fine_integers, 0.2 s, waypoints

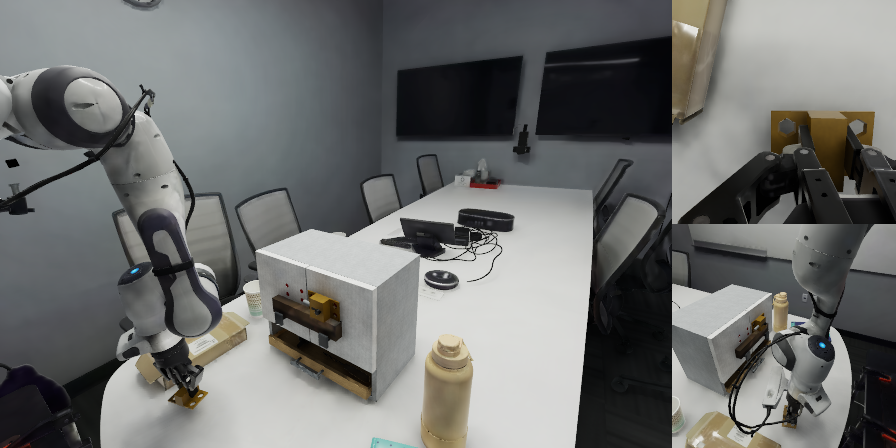R 414 66 52, 17 1 -99, 15 -99 2, 26. Camera 64 -586 664, 81 50 -30, 51 -86 -3
41414,6623,5165,31133,2441,2656,2551

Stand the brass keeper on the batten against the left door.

45843,4850,10914,29852,1178,4061,0
